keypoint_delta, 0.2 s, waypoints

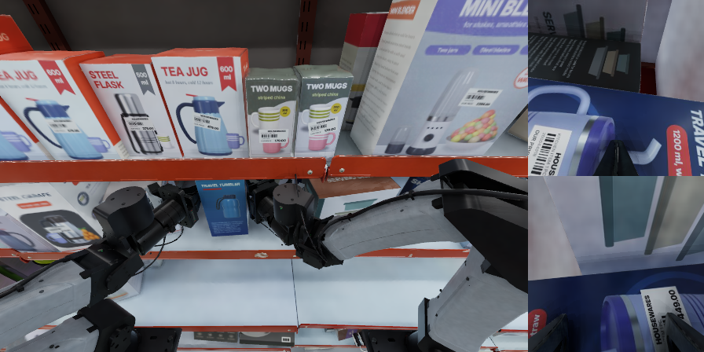R -41 358 387, -53 7 84, 0 100 -8, 59. L -168 346 368, 39 11 91, -4 -99 14, 0. Camera 883, 0 64 77, 100 1 0

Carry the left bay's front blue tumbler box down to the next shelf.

R492485481483484487476493488 L504482491534490483534490485
